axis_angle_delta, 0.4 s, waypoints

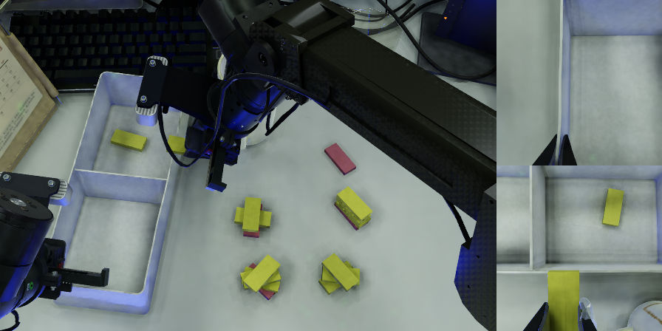R 382 29 106, 8 47 -88, 99 -12 3, 19. L 260 189 60, 56 -8 -83, -14 -99 0, 2. Camera -5 -5 711, 51 -4 -86, -1 -100 4

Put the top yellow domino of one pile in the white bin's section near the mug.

right position: 3.2 6.6 -0.7; rotation: 0.78 0.24 -0.58 4.4; gripper: 0.7
left position: 0.0 0.0 0.0; rotation: 0.63 0.29 -0.72 0.1; gripper: 0.0
